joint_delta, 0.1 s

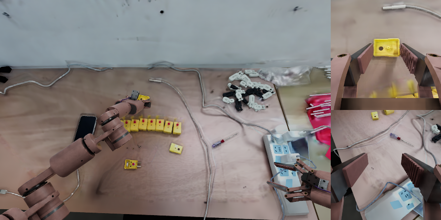R joints -101 54 138 -134 94 103 -28, 332 -317 154, 31 56 -77, 88 -47 1, 58. L joints -128 -102 125 -61 6 64 -44, 641 154 32, 58 -13 -80, -22 -98 0, 49. Camera 266 -5 787, 40 6 -92, 5 -100 -4

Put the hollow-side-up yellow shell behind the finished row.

R500500500500500500500501 L508499501513505482497492
